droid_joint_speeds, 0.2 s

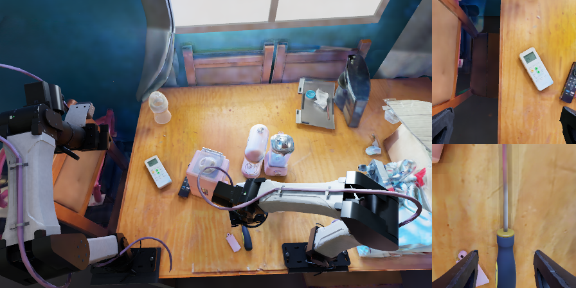R joints 66 86 48 -49 6 59, 116 -85 61, 11 0 -99, 12 -99 1, 46. L joints 14 75 90 -80 6 10, 272 347 302, 43 -1 -90, 3 -100 2, 90. Camera -120 -10 861, 55 1 -83, -3 -100 -3

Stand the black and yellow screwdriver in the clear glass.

[-0.01, 0.18, -0.21, 0.42, 0.02, -0.05, 0.49, 0.00, 0.00, 0.00, 0.00, 0.00, 0.00, 0.00]
